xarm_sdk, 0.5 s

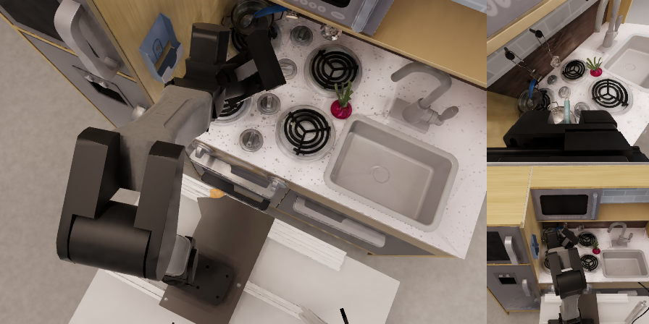R 380 29 107, 67 -37 -64, -65 -71 -27, 12. Camera 70 -100 813, 21 10 -97, 42 -91 0
arm.set_servo_cartesian([379.8, 29.0, 107.4, -156.9, -45.8, -59.5])
arm.set_gripper_position(133)

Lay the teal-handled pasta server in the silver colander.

arm.set_servo_cartesian([381.5, 74.4, 111.0, -160.3, -41.9, -37.7])
arm.set_gripper_position(0)
